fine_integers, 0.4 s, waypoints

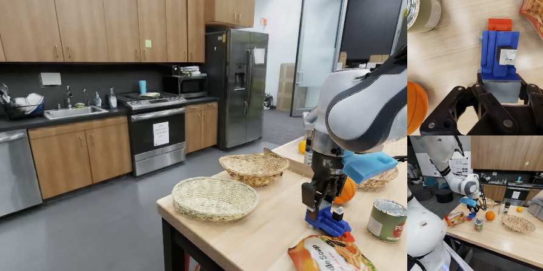R 378 14 40, 0 0 -100, -4 100 0, 49. Camera 67 505 402, 84 -44 -31, -46 -89 1
37770,1445,4033,694,-31388,-13,4894

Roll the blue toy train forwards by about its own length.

37749,1442,4030,746,-31387,-16,1448
